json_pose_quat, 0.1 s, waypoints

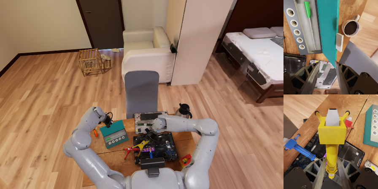R 326 -2 180, -19 45 -88, 85 53 9, 18. L 521 287 214, 19 -30 -94, 95 30 10, 28. Camera -90 41 1251, 66 -3 -75, -9 -100 -3
{"right": {"position": [0.326, -0.002, 0.180], "rotation": [0.194, -0.460, -0.852, -0.157], "gripper": 0.018}, "left": {"position": [0.521, 0.287, 0.214], "rotation": [0.166, 0.589, 0.788, -0.063], "gripper": 0.028}}

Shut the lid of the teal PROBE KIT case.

{"right": {"position": [0.300, 0.013, 0.164], "rotation": [0.144, -0.429, -0.884, -0.116], "gripper": 0.000}, "left": {"position": [0.536, 0.331, 0.191], "rotation": [0.205, 0.574, 0.788, -0.085]}}
